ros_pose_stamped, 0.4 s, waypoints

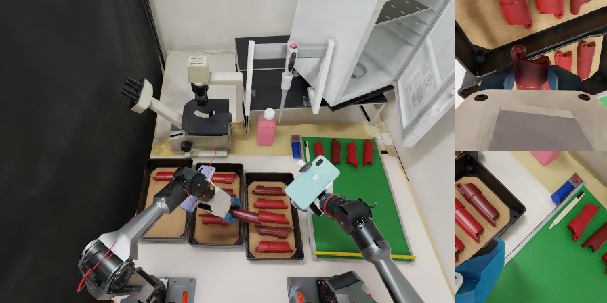R 270 -206 163, 60 16 -78, 60 -74 31, 45. L 227 19 127, 14 -36 -92, 93 -27 24, 36. Camera -117 25 1007, 56 2 -83, 1 -100 -2
right_pose: {position: {x: 0.2701, y: -0.2059, z: 0.1629}, orientation: {x: 0.874, y: 0.357, z: 0.326, w: 0.044}}
right_gripper: {position: 0.0449}
left_pose: {position: {x: 0.2268, y: 0.0189, z: 0.1269}, orientation: {x: 0.796, y: 0.572, z: -0.051, w: 0.190}}
left_gripper: {position: 0.0360}

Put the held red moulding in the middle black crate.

right_pose: {position: {x: 0.3732, y: -0.2977, z: 0.1464}, orientation: {x: 0.942, y: 0.104, z: 0.314, w: 0.049}}
right_gripper: {position: 0.0463}
left_pose: {position: {x: 0.1934, y: 0.0939, z: 0.1020}, orientation: {x: 0.732, y: 0.667, z: -0.062, w: 0.126}}
left_gripper: {position: 0.0291}
